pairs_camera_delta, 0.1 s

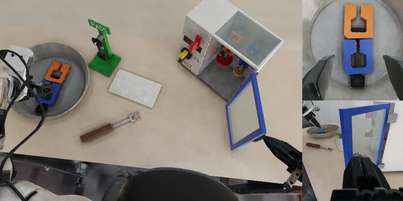R 242 83 528, -73 -60 33, 68 -68 27, 0. L -293 -41 671, 12 -12 99, 96 25 -9, 64. Camera 681, 0 -35 -94

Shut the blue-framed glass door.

R: position x=-38 y=-3 z=+2 rotation rx=-0.1 ry=+1.1 rz=+3.1 | L: position x=+42 y=-13 z=-22 rotation rx=+7.0 ry=+7.7 rz=+3.5 grip=-5
